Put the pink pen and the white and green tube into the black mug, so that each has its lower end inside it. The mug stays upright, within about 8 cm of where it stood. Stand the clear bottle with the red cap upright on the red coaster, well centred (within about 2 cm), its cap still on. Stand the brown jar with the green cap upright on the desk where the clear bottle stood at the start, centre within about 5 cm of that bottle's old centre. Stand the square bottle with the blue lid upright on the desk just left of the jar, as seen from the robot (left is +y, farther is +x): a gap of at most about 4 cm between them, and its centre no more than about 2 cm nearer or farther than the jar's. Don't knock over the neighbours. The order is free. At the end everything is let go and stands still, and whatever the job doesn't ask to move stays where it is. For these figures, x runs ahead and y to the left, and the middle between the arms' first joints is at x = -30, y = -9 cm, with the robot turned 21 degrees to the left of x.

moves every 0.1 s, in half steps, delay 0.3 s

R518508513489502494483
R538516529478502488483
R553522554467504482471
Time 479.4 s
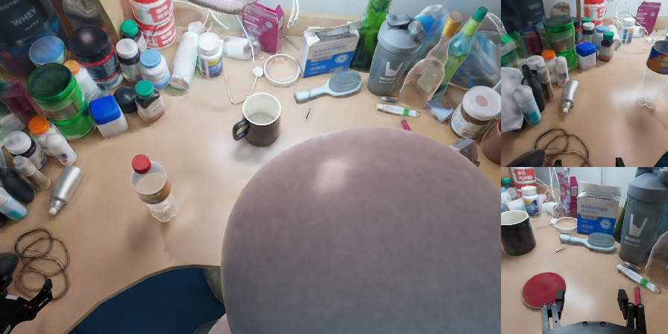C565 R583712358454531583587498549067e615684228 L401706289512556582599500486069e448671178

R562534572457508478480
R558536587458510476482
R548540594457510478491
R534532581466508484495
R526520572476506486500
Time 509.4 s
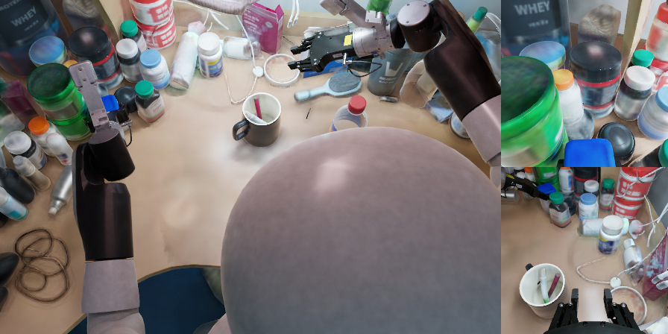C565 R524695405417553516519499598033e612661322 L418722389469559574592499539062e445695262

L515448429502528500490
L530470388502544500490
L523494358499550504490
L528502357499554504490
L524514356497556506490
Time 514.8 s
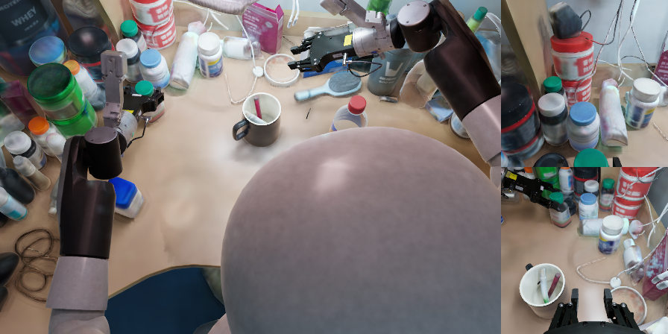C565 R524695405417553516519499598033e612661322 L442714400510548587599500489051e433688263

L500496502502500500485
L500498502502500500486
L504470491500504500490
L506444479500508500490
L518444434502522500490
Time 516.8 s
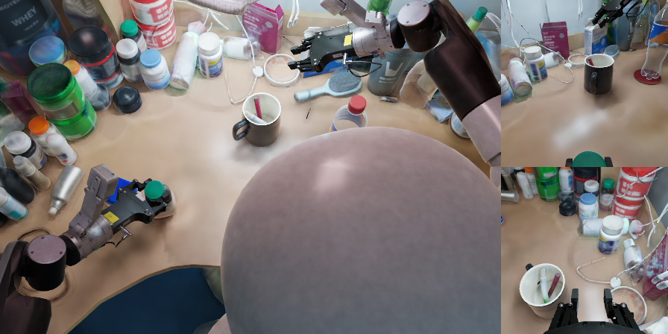C565 R524695405417553516519499598033e612661322 L455714337555548569578500438041e412672213

L502500500500500500521
L502498500500500500521
L502496500500500500517
L502492500500500500505
L488460486
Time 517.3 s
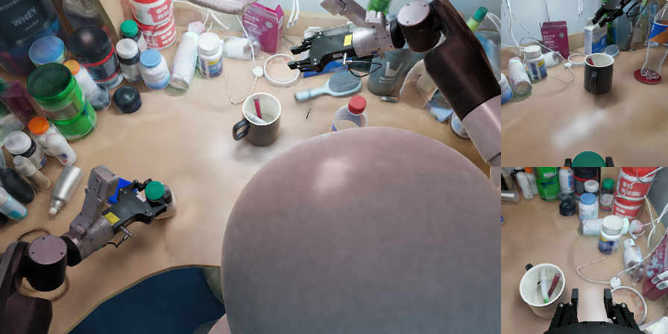C565 R524695405417553516519499598033e612661322 L455714337555548569578500438059e412671212

L476430473
L465436457
L460452448
L476478465
L494496489
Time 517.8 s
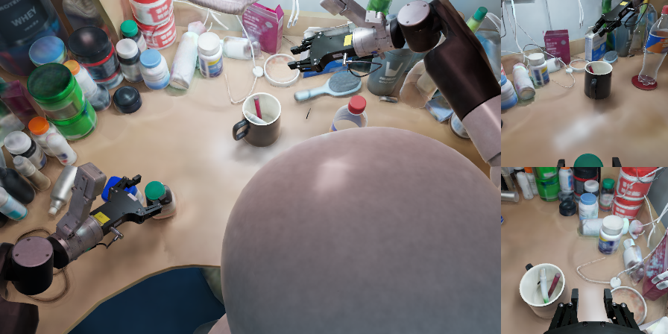C565 R524695405417553516519499598033e612661322 L451703332555547569578500438061e411666209

hold
hold
hold
hold
hold
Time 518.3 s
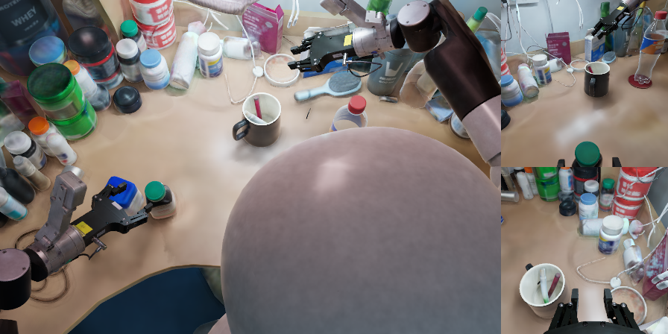C565 R524695405417553516519500598033e612661322 L448701328554548569578500438061e411662204

hold
hold
hold
hold
hold
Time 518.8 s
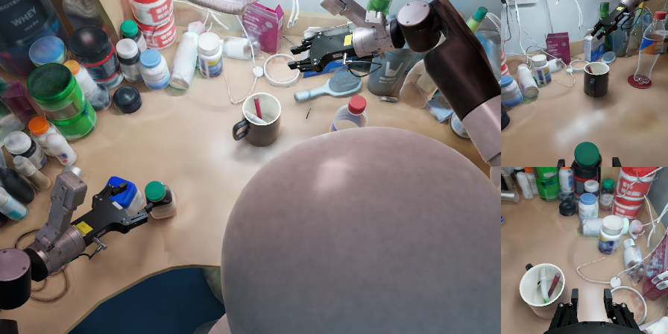C565 R524695405417553516519500598033e612661322 L448700328555548569578500438061e411662204

hold
hold
hold
hold
hold
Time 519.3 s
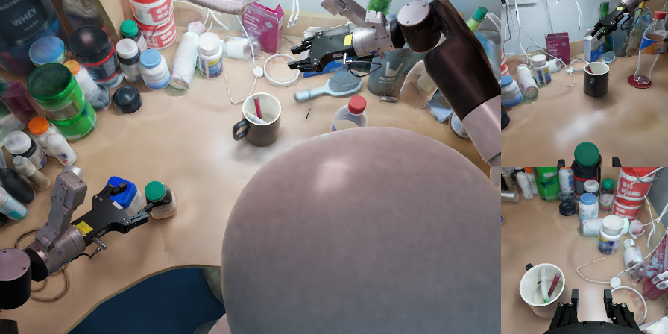C565 R524695405417553516519500598033e612661322 L448700328555548569578500438061e411662204

done
